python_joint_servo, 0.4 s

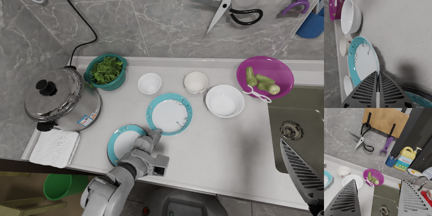R joints -70 13 -26 -168 -103 -61 69, 455 -242 369, 92 -8 -37, 6 -93 35, 118. L joints 59 32 28 -127 72 30 -58, 516 132 67, 68 -14 -72, -71 12 -69, 4. Camera 357 1 694, 39 20 -90, 16 -98 -15
right.servo_j([-1.220, 0.220, -0.448, -2.924, -1.795, -1.072, 1.213])
right.gripper.move(0.118)
left.servo_j([1.026, 0.564, 0.490, -2.210, 1.249, 0.515, -1.020])
left.gripper.move(0.004)

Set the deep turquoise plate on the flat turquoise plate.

left.servo_j([1.027, 0.571, 0.483, -2.235, 1.268, 0.526, -1.028])
left.gripper.move(0.000)
